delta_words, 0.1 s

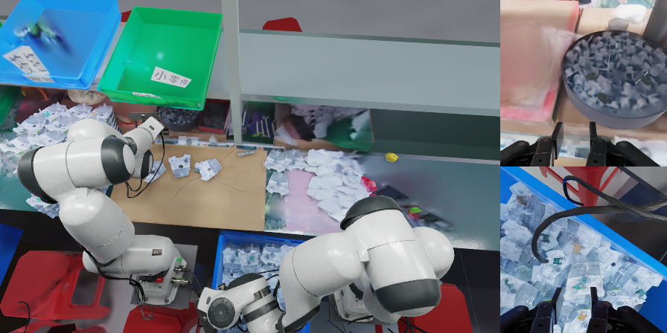R -65 1088 -67, 0 100 1, -46 0 89, 35. L -414 1023 644, -3 73 69, 100 2 1, 33. Camera 1155, 0 91 40, 100 0 0

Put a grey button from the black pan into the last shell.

R right 0 tipaway 0 close 1 L right 20 up 2 away 50 tipaway 3 tipright 2 open 4
